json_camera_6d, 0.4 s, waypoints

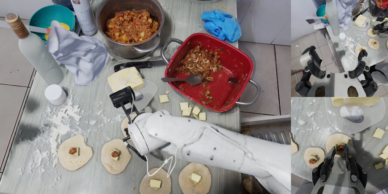R -28 86 813, -20 2 98, 88 -44 19, 28. L -410 21 595, 39 -43 81, 86 48 -17, 120. Camera 815, 0 -39 -92
{"right": {"position": [-0.028, 0.086, 0.813], "rotation": [-0.431, -0.899, -0.074, 0.880, -0.437, 0.185], "gripper": 0.028}, "left": {"position": [-0.410, 0.021, 0.595], "rotation": [0.316, -0.768, -0.557, 0.863, 0.476, -0.168], "gripper": 0.120}}

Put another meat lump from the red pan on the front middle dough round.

{"right": {"position": [-0.025, 0.072, 0.791], "rotation": [-0.435, -0.897, -0.082, 0.878, -0.443, 0.182], "gripper": 0.028}, "left": {"position": [-0.410, 0.021, 0.595], "rotation": [0.316, -0.768, -0.557, 0.863, 0.476, -0.168], "gripper": 0.120}}
